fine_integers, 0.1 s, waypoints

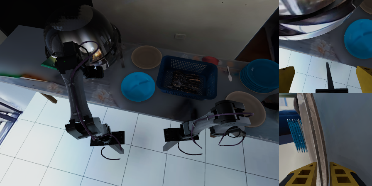R 76 -577 31, 49 -76 -42, -19 38 -91, 15. L 277 270 310, 45 -3 -89, -1 -100 2, 93. Camera -186 26 934, 47 -1 -88, -5 -100 -2
7559,-57716,3117,-6311,23209,-14616,1475,27679,27013,30954,30352,-142,7136,9300

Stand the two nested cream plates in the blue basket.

8200,-58181,4454,-6479,22597,-15248,0,27673,27010,30961,30350,-145,7136,9300
